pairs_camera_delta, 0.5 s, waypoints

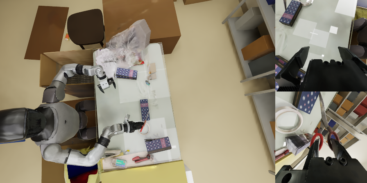R 30 219 758, 91 -1 42, 29 -72 -64, 31. L -204 -12 841, 22 73 64, -93 36 -9, 81. Camera 933, 0 -19 -98

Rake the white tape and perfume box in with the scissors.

R: position x=-45 y=+14 z=+0 rotation rx=+1.2 ry=-3.4 rz=-3.4 grip=-31 | L: position x=+0 y=+0 z=+0 grip=+1
